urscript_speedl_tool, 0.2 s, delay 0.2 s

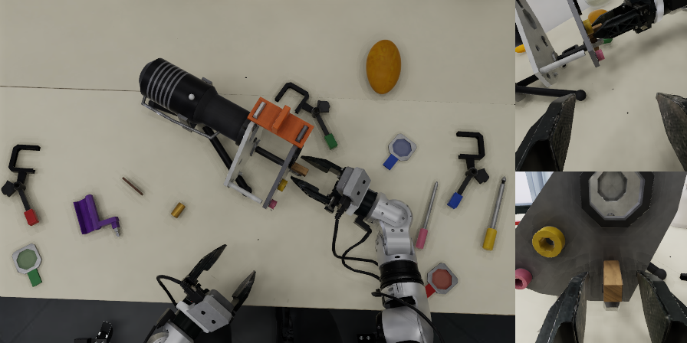R 76 761 198, -88 0 48, 48 -3 88, 33. L -35 751 39, 60 19 78, 71 33 -63, 59. Camera 840, 0 97 25, 100 0 0

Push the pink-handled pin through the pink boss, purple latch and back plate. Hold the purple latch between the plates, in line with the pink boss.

speedl(in_tool([0.056, 0.002, -0.083, 0.00, 0.00, 0.00]), a=5) # right
rq_move(151) # right
speedl(in_tool([0.000, 0.000, 0.000, 0.00, 0.00, 0.00]), a=5) # left
rq_move(68) # left
